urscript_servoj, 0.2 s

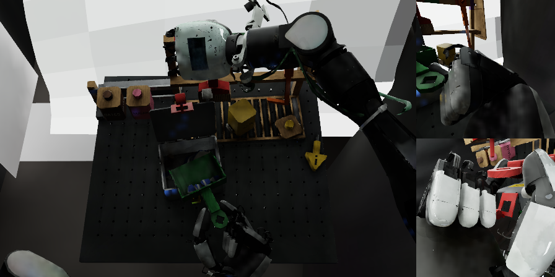R joints 8 -90 105 -120 55 0, 601 -19 237, 3 2 -100, -3 -100 -2, 17, tips 52 100 73, 53 57 77, 28 80 14, 41 79 -2, 54 79 -14. L joints 55 -103 52 -26 -74 -124, 349 -16 113, 91 36 -18, 37 -93 1, 18, tips 39 -95 72, 39 -51 74, 23 -73 15, 37 -72 0, 53 -72 -12. Camera 147 -12 851, 43 0 -90, -4 -100 -2
servoj([0.1357, -1.5626, 1.8316, -2.0888, 0.9568, -0.0087]) # right
rq_move(209) # right
set_thumb([0.052, 0.100, 0.073]) # right
set_index([0.053, 0.057, 0.077]) # right
set_middle([0.028, 0.080, 0.014]) # right
set_ring([0.041, 0.079, -0.002]) # right
set_little([0.054, 0.079, -0.014]) # right
servoj([0.9685, -1.7932, 0.9006, -0.4580, -1.2879, -2.1693]) # left
rq_move(208) # left
set_thumb([0.039, -0.095, 0.072]) # left
set_index([0.039, -0.051, 0.074]) # left
set_middle([0.023, -0.073, 0.015]) # left
set_ring([0.037, -0.072, 0.000]) # left
set_little([0.053, -0.072, -0.012]) # left

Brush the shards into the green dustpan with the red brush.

servoj([0.1103, -1.6045, 1.8520, -2.0568, 0.9314, -0.0267]) # right
rq_move(255) # right
rq_move(255) # left
set_index([0.039, -0.050, 0.075]) # left
